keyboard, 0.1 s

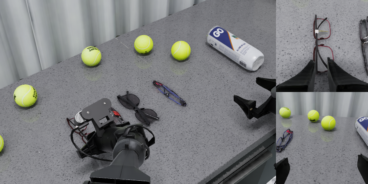R 317 647 728, -62 15 77, 77 -7 63, 100. L -111 679 579, -45 66 60, 78 -3 62, 17. Camera 724, 0 67 74, 100 0 0

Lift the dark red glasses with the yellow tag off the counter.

L> x1
